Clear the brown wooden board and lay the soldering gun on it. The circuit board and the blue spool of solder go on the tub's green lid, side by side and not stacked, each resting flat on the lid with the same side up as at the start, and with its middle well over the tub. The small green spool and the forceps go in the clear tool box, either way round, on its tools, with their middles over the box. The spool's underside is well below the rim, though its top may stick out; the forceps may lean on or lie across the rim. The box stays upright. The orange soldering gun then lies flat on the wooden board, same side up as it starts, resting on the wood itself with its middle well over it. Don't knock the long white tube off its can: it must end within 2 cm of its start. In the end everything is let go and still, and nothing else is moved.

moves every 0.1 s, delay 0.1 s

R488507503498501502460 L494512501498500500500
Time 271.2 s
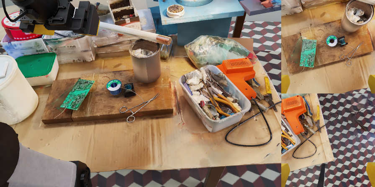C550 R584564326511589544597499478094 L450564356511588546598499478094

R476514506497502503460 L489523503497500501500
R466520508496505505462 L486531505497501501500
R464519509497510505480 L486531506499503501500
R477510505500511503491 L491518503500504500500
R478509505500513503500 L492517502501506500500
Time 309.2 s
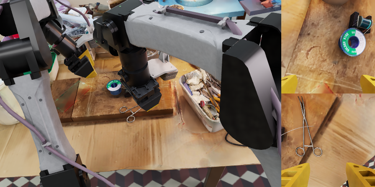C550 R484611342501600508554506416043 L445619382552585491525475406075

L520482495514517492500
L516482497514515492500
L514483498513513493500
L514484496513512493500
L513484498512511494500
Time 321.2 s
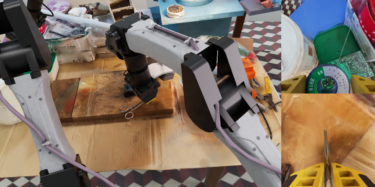C550 R485629357507600501554497416007 L388591399435576509527512595052

R497484506503500502493 L484515504499492506490
R496485506504500502493 L485514501498494506490
R496488507504500502493 L486513499497494505490
R496490506504500502493 L487513498497495505490
R497490506504500502493 L487514498497495505490
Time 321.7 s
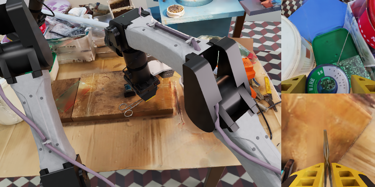C550 R485627357507600500554497416007 L387591401434574509525510596052

R497490506503500502493 L488514498496495505490
R497490506503500502493 L490515497496496504490
R498492505503500502493 L494512498497498502490
R500498501 L497505498
L499502498
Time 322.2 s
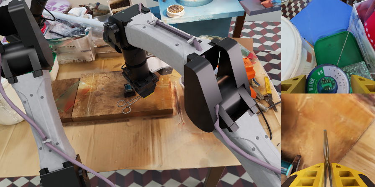C550 R484625359505600503555500416007 L384594401431572505520513597052

R501499499 L500502499
hold
hold
hold
R501498500
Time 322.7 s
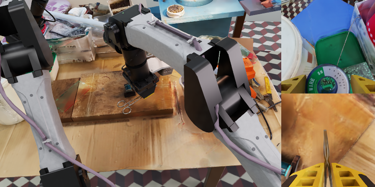C550 R484625358505600502555499416007 L384595400430572504520514597052

R500497500
R500497500
R500496501
R500495501
R499494501
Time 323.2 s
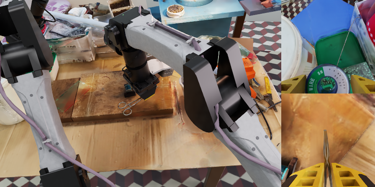C550 R484626358506600502555498416007 L384595400430572504520514597052

R499494501
R509494501501494500493 L489498505504497501490
R519493501500489499493 L477498511508493503490
R524492498500482499493 L467502517511490503490
R528492500500478499493 L463509521512489504490
R528493499500475498493 L465521517509491502490
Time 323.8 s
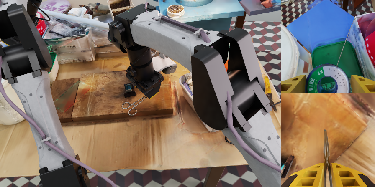C550 R489623357504600503566500425007 L375595404429570505512505599052

R526494498499474498493 L468528512507493500490
R517498498499480498493 L480520506504496499490
R517498499499480498493 L486520503502498497490
R519498499500478499493 L489524503500500495490
R524497498499476499493 L491532503498502493490
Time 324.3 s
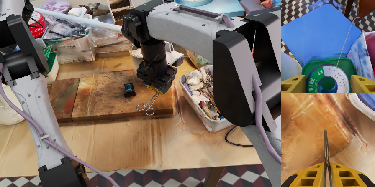C550 R496621357504600504582499443007 L365602406428569504505499600052

R526494499499474499493 L492539502496504492490
R525494499499473499493 L495539502496506493490
R524496498499472499493 L500539502495507493490
R523497498498472500493 L506531504496507494490
R523498498498472500493 L509517508499506497490
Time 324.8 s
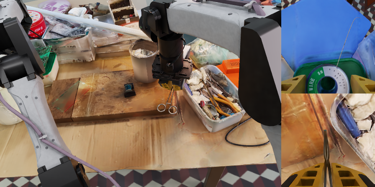C550 R506617356503600506595499470007 L361615405433574504507501600052

R522498498497472501493 L508509507499504498490
R522498497497472501493 L508504505499503499490
R521499497497471501493 L507501505500503499490
R521499497497471501493 L506501505499503499490
R520501498498471502493 L506501504499503499490
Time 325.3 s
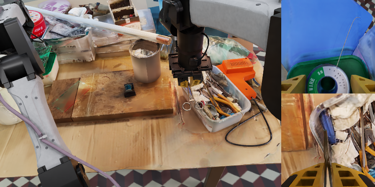C550 R517615356503600505600497502007 L361618406434574505509501600052

R520502498498471502493 L506501504499503499490
R521507497498471502493 L505501503
R519510497497472502493 L505501503
R512510497497479502493 L504501503
R504514497497486503493 L504501503
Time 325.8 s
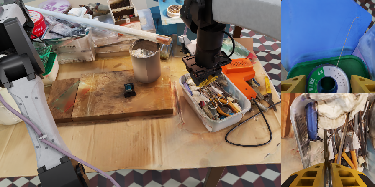C550 R527615356501600505594497534007 L361618406433574505510501600052

R499516497498491503493 L504501503
R498517496498494503493 L504501503
R499515496498497502493 L504501503
R499512497498498502493 L503501502
R497510499498499503493 L502501502
